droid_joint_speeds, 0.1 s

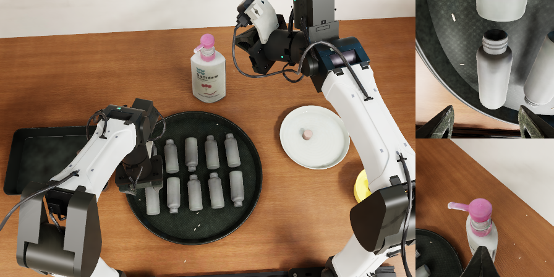R joints 12 105 101 -35 -33 -23, 473 -56 300, 53 67 -51, 78 -62 -1, 0. L joints -15 102 68 -74 4 -19, 230 175 76, -30 0 -95, 7 -100 -2, 51. Camera 24 20 891, 37 0 -93, -5 -100 -2

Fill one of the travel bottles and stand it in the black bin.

[-0.01, 0.00, -0.01, 0.01, 0.00, 0.00, 1.00, -0.01, -0.01, 0.00, 0.00, 0.00, -0.01, 0.45]
